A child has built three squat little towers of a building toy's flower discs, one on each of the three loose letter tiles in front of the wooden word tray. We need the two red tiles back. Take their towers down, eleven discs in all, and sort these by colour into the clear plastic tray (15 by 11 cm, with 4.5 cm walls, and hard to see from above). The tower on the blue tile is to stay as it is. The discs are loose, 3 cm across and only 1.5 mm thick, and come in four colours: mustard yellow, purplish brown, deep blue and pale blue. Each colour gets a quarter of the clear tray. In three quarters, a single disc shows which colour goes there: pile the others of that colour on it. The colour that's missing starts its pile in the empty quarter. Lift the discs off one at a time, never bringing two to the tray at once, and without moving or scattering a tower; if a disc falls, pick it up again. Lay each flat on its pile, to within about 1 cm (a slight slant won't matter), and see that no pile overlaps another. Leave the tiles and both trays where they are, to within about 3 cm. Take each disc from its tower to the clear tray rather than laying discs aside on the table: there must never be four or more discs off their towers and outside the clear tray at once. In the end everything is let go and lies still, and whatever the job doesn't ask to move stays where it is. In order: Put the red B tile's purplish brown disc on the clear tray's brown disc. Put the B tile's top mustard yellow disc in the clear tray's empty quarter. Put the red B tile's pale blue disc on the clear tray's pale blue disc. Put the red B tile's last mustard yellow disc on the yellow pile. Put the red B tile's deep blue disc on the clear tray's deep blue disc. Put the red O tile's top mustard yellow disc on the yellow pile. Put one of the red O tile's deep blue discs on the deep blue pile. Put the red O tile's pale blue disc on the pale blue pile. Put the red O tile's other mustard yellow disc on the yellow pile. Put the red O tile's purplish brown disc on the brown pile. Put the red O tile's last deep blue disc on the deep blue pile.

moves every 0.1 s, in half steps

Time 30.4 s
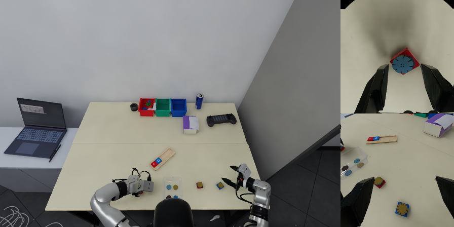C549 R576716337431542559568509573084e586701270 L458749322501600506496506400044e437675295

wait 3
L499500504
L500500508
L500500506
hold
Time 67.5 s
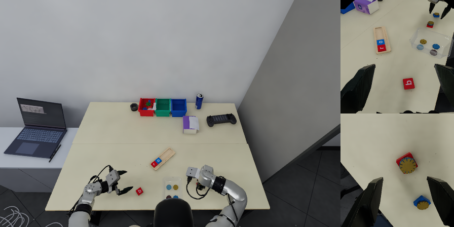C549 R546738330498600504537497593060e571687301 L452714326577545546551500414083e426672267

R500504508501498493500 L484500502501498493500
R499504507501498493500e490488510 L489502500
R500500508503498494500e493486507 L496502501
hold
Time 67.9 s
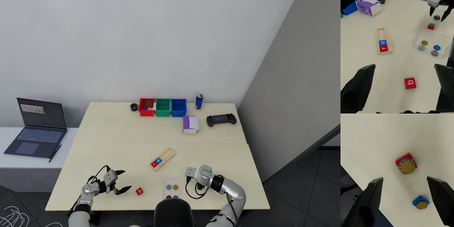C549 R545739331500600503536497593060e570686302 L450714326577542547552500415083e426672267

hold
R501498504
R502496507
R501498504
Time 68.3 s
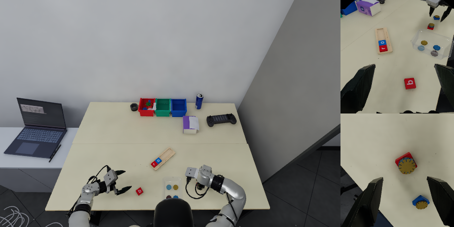C549 R546739331501600504536496593060e570685302 L450714326578542547552499415083e425672267

hold
hold
hold
R500514503500500500485
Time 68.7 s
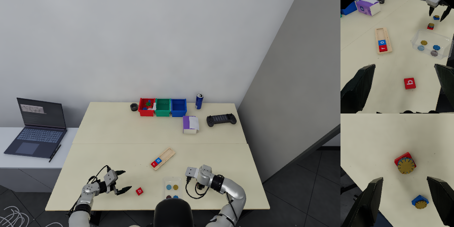C549 R546739331501600504536496593057e570686302 L450714326578542547552499415083e425672267

R501524504500500500485
R502530507500500500491
R500526506
R500522506
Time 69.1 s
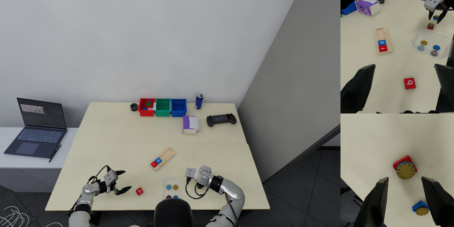C549 R546743332501600503536497593045e569688302 L450714326578542547552499415083e425673267

R500520503
R501518504
R500518503
R500516503
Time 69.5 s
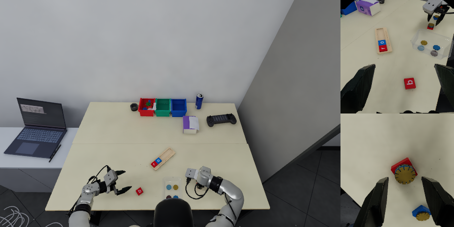C549 R546746332501600504536496593045e569690302 L450714326578542547552499415083e425673267

R499512501
R500506500
hold
hold
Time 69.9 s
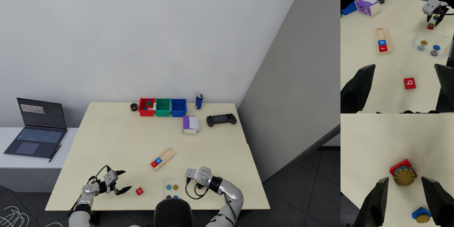C549 R546747333501600504536496593045e569690302 L450714326578542547552499415083e425673267

hold
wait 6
R499502499500500500477
R499502499500500500477
R500500500500500500487
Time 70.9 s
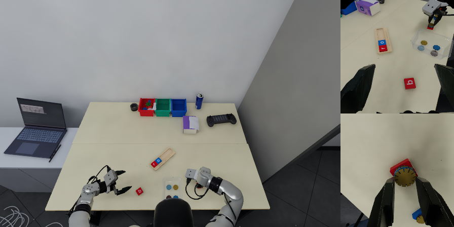C549 R546748332501600504536496593028e569690302 L450714326578542547552499415083e425673267

R500500500500500500495
R500500500500500500495
R500500500500500500495
R500494500500500500505
R500490500
R500444500
R501402501
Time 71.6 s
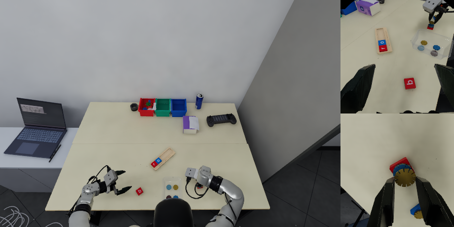C549 R546742334501600506536494593028e569688303 L450714326578542547552499415083e425673267

R501424496
R500472489
R501502490494502500500
R501500496
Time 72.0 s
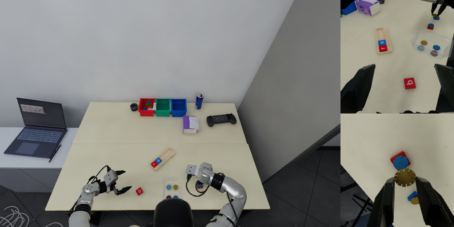C549 R546735333502600505535495593028e570682303 L450714326578542547552499415083e425673267

hold
hold
hold
hold
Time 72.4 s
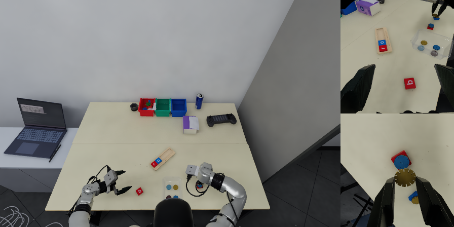C549 R546735333501600504536496593028e569682303 L450714326578542547552499415083e425673267

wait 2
R501494501
R501486501
R472490498500492500500
R442498494500484500500
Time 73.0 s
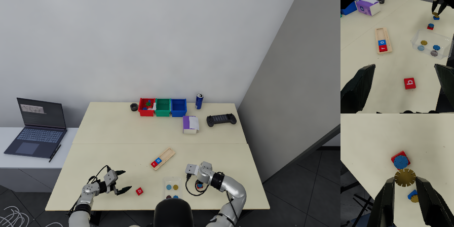C549 R545733333502600505536495593028e569681303 L450714326578542547552499415083e425673267

R419504491500476500500
R446502495500484500500
R448502497501484499500
R441504495501482499500
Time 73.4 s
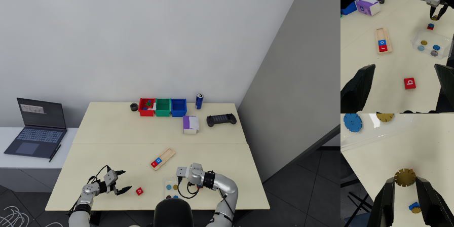C549 R532734331500600503522497598028e561683308 L450714326578542547552499415083e425673267

R426506495501478499500
R450504499503486500500
R460502503503490500500
R463500503503490500500e468490508
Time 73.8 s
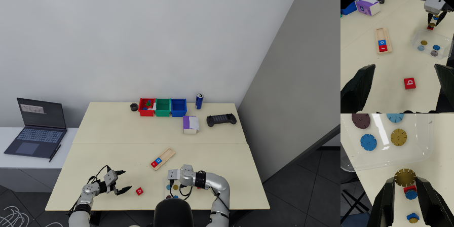C549 R522735330500600504512496599028e553683310 L450714326578542547552499415083e425673267

R459500502503488500500e465488508
R467504496500490500500
R473506496500492500500
R479504499500494500500
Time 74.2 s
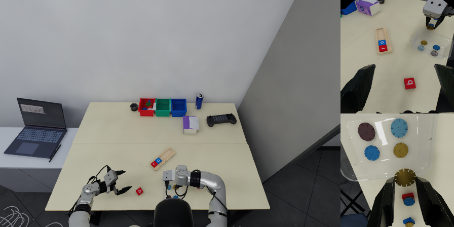C549 R516735330500600504506496600028e548682311 L450714326578542547552499415083e425673267

R480502500500494500500
R480500500500494500500
R480500500500494500500
R480500500500494500500
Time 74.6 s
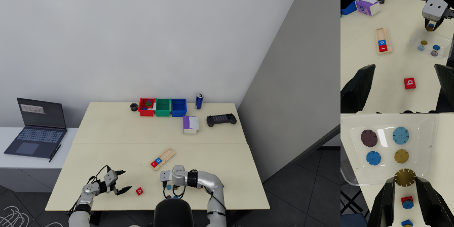C549 R513735330500600504504496600028e546682312 L450714326578542547552499415083e425673267

R487502502
R493500502
Re499490501
Re499490501
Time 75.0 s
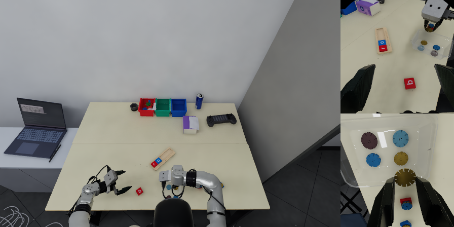C549 R512735330500600505502495600028e545681312 L450714326578542547552499415083e425673267

hold
hold
hold
hold
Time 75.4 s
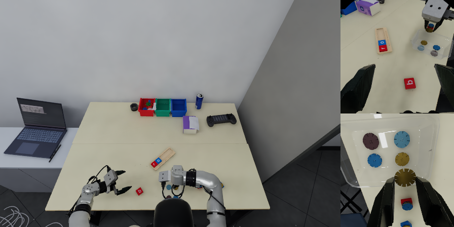C549 R512735330500600504502496600028e544681312 L450714326578542547552499415083e425673267

R499516501
R497530500
R499542499
R497542503
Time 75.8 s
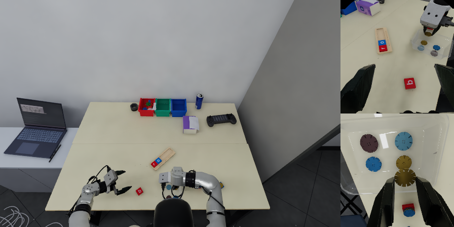C549 R512740329500600503503497600028e544684312 L450714326578542547552499415083e425673267

R499538504
R499532504
R499526504
R497520503
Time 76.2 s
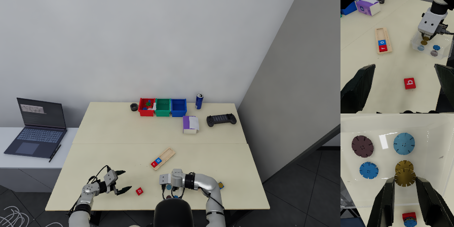C549 R512746330500600503503497600028e544688311 L450714326578542547552499415083e425673267

R497518503
R499516501
R499516501
R497516500e497498500
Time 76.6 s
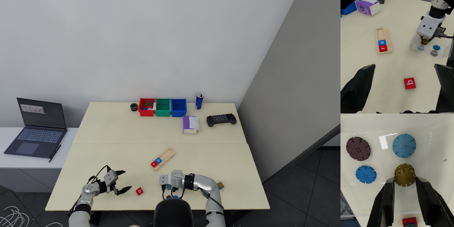C549 R512749330500600505503496600028e543690311 L450714326578542547552499415083e425673267

R497512500e496494501
R497508494
R497502497
R497498497
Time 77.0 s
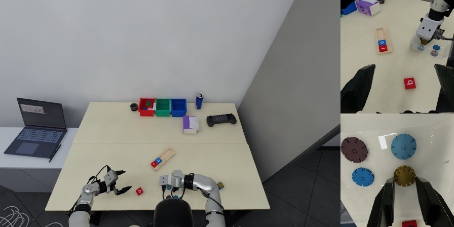C549 R512750330500600504503496600028e543689311 L450714326578542547552499415083e425673267

R497498497
hold
hold
R500498500500500500514
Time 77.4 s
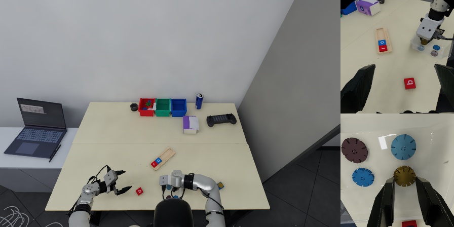C549 R512750330500600504503496600029e543689311 L450714326578542547552499415083e425673267

R500498500500500500509
hold
hold
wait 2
R500470500
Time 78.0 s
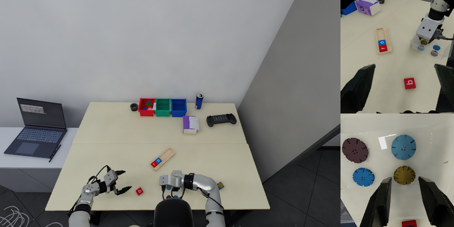C549 R512749330500600505502495600037e543688311 L450714326578542547552499415083e425673267

R500440500
R514430500500508500508
R525440497499516501508
R552468498497524500505
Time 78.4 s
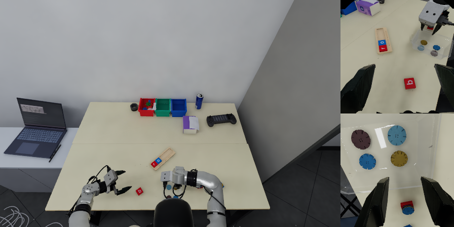C549 R514740331500600506507494600043e545683312 L450714326578542547552499415083e425673267

R568486502499528501500
R581500503499530501500
R550502501499518501500
R548500502499518501500e537486488
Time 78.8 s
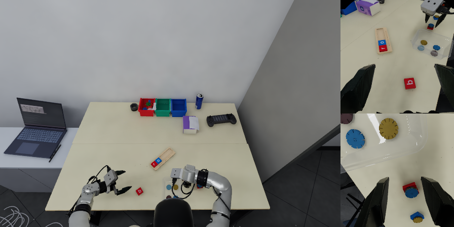C549 R527738332502600505523495597044e556682310 L450714326578542547552499415083e425673267

R558502503499522501500e542482485
R578504503499528501500
R551506499499518501500
R544512498499508501500
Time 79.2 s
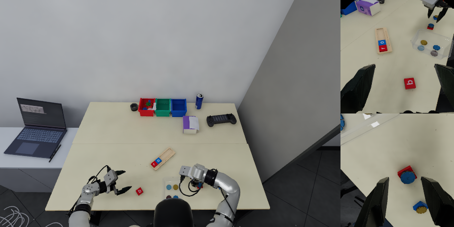C549 R538738332502600505536495593044e564680307 L450714326578542547552499415083e425673267

R540518499
R542518502
R527524504
R517530503
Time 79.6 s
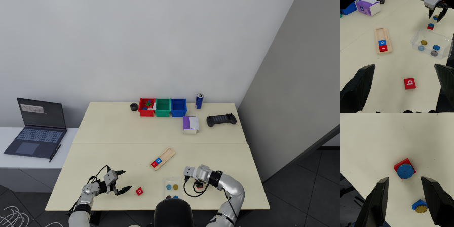C549 R544740332501600504537496593044e567680305 L450714326578542547552499415083e425673267

R513530501
R513524504e500504500
R510520504
R508522500
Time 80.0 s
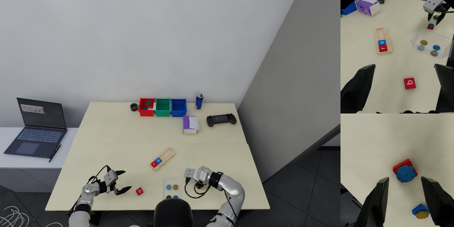C549 R545745332501600504535496593044e568681304 L450714326578542547552499415083e425673267

R507520501
R508520500
R507516501
R506512503
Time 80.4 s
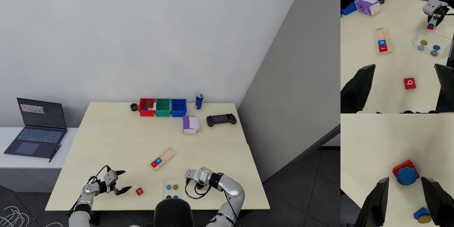C549 R546747332500600504536497593044e568682304 L450714326578542547552499415083e425673267

R506508503
R504506501
R504504501
R504504501
R504504501
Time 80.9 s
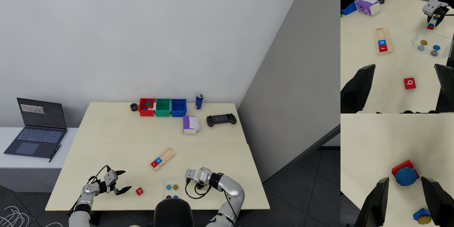C549 R546748332500600504536496593044e568682304 L450714326578542547552499415083e425673267

R504502501
hold
hold
hold
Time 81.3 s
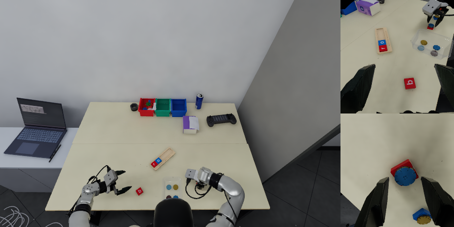C549 R546748332501600504536496593044e568682304 L450714326578542547552499415083e425673267

R500500500499500499478
R500500500499500499478
R500500500500500500487
R500500500501500499494
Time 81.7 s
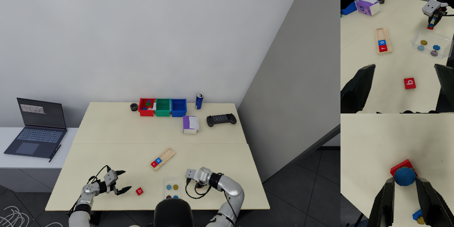C549 R546748332501600504536496593028e567683304 L450714326578542547552499415083e425673267

R500500500500500500494
R499500499500500500494
R497494497499500501504
R499490499
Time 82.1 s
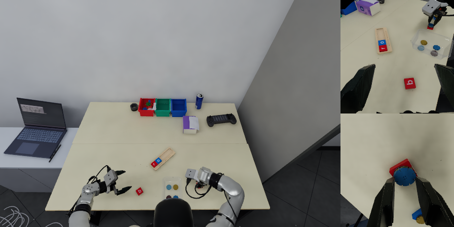C549 R546748333502600504536495593028e568683304 L450714326578542547552499415083e425673267

R499446499
R499404501
R500422497
R498470490
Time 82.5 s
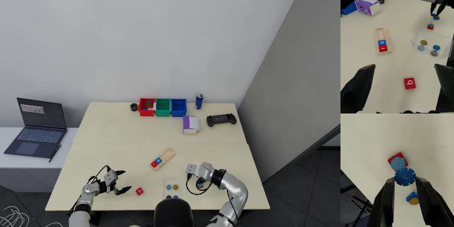C549 R546735334501600506536494593028e568675303 L450714326578542547552499415083e425673267

R500502489
R500500497
R500500497
hold
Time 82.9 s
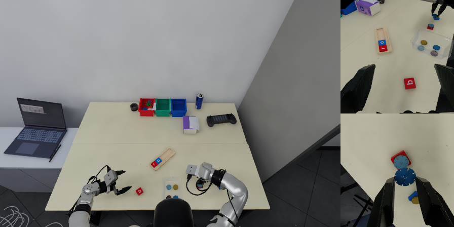C549 R546735333501600504536496593028e568675304 L450714326578542547552499415083e425673267

hold
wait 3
R473502488501490499500
R447504474501482499500
R425506463501476501500
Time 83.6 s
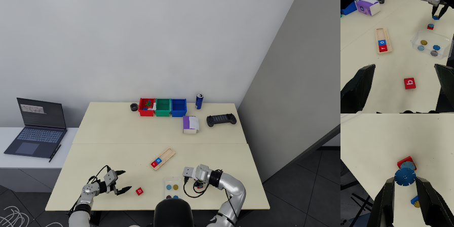C549 R542736331502600504532495595028e567675305 L450714326578542547552499415083e425673267

R446504472500484503500
R446502472500484503500
R440502470500480500500
R426504461500476500500e451508522
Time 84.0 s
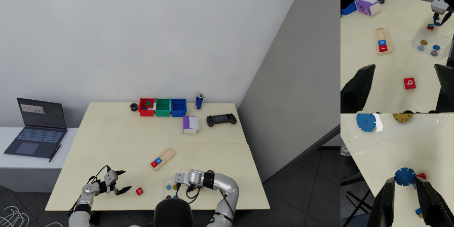C549 R530737325501600505518495598028e561679308 L450714326578542547552499415083e425673267

R450502474500484500500e463494515
R451504470497486500500
R442508468499484501500
R426506461499478501500
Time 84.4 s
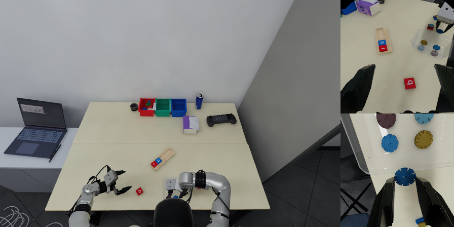C549 R521738320500600505508495600028e554680310 L450714326578542547552499415083e425673267

R450502474500486500500e456494508
R467508482500494500500e468486505
R477518486
R481536485
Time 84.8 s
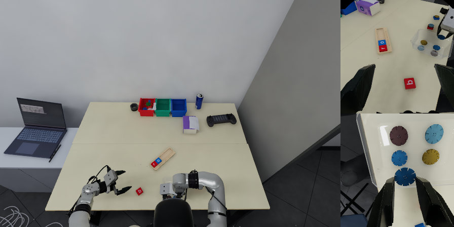C549 R514739317500600506501494600028e547680312 L450714326578542547552499415083e425673267

R489538492
R494538497e492504500
R494530503e492496500
R497526500
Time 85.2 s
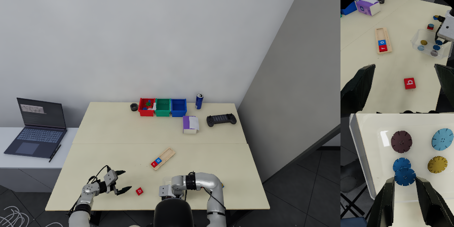C549 R513745316500600506502494600028e545682312 L450714326578542547552499415083e425673267

R499524496
R497520497
R497520500
R496520501
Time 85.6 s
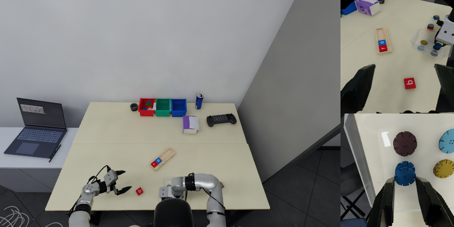C549 R512749315500600505502495600028e544683312 L450714326578542547552499415083e425673267

R497516500e494498500
R497510500e494494500
R499504499
R497502497
